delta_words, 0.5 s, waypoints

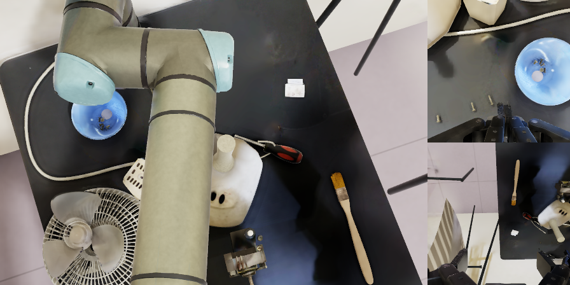R 333 538 30, -12 88 46, -96 1 -27, 88. L -143 890 320, 4 99 -11, -100 4 2, 2. Camera 968, 0 98 22, 100 0 0

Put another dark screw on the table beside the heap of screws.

L right 87 down 42 away 20 tipnear 8 ccw 5 tipright 2 close 2
